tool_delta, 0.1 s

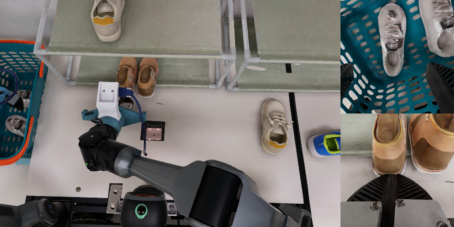R -132 655 232, 4 72 69, 100 -2 -4, 0. L -497 707 183, -7 100 4, 46 0 89, 96. Camera 846, 0 96 29, 100 0 0

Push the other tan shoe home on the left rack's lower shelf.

R507501503501501501500 L500500500500500500501
